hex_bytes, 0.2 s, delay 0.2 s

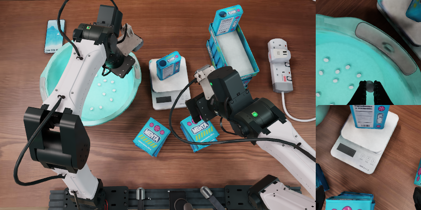R 112 723 256, -32 81 49, 84 1 54, 88. L -121 758 365, 13 98 17, 79 0 -61, 7. Camera 903, -2 95 30, 100 2 0

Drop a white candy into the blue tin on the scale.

80080080080080080000090690D7D981786C7B2FFF
